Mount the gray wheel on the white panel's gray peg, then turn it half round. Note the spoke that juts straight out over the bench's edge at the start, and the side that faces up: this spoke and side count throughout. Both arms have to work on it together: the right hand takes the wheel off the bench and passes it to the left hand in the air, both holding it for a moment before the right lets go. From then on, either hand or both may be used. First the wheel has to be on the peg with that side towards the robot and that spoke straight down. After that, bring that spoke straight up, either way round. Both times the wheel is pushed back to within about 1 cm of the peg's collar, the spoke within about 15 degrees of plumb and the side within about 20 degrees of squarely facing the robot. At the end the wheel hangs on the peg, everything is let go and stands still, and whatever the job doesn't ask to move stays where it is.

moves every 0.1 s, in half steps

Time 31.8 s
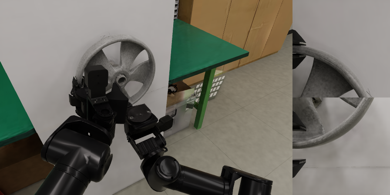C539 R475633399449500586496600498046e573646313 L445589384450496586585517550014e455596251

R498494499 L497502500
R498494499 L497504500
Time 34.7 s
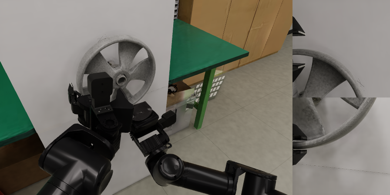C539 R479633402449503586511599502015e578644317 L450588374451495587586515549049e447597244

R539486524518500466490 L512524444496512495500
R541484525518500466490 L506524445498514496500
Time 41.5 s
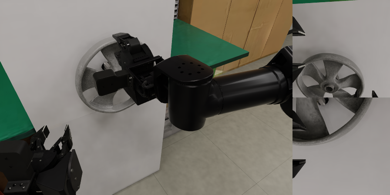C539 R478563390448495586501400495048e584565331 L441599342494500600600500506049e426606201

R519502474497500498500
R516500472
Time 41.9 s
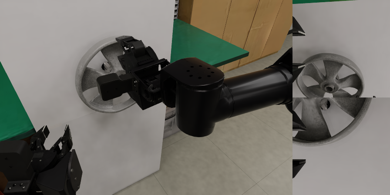C539 R481563385448498585499400497048e586564331 L441599342494500600600500506049e426606201

R511500488498502499500
R510500487
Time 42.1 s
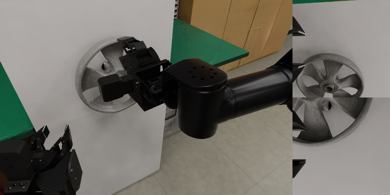C539 R482563384448498586499400497048e586563331 L441599342494500600600500506049e426606201

R508498486498500499500
R507500490e506484492
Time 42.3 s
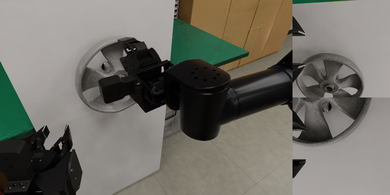C539 R482564383448499586499400498048e587563330 L441599342494500600600500506049e426606201

R507500490e506482492
R507496490498500499500
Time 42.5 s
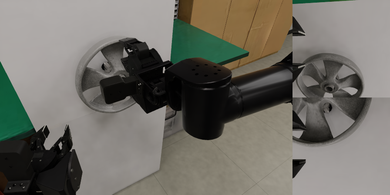C539 R483563382448500586499400499048e587561330 L441599342494500600600500506049e426606201

R504498491
R504500498
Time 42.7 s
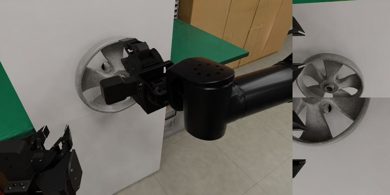C539 R483563381448500585498400499048e588560329 L441599342494500600600500506049e426606201

R503502502
hold
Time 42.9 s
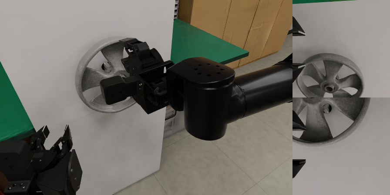C539 R483563381448500585498400499048e588560329 L441599342494500600600500506049e426606201

hold
hold
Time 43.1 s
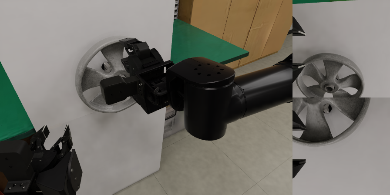C539 R483563381448500585498400499048e588560329 L441599342494500600600500506049e426606201

hold
hold
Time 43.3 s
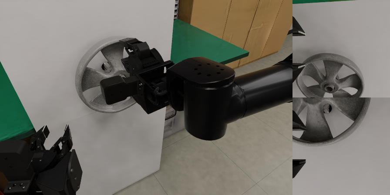C539 R483563381448500585498400499048e588560329 L441599342494500600600500506049e426606201

hold
hold
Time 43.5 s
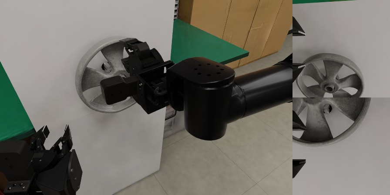C539 R483563381448500585498400499048e588560329 L441599342494500600600500506049e426606201

hold
hold
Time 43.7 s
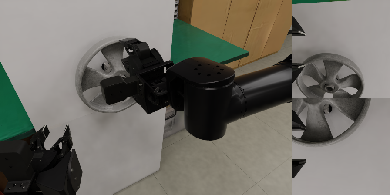C539 R484563381448500585498400499048e588560329 L441599342494500600600500506049e426606201

hold
hold
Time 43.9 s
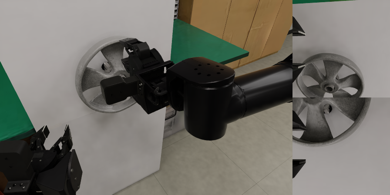C539 R484563381448500585498400499048e588560329 L441599342494500600600500506049e426606201

done
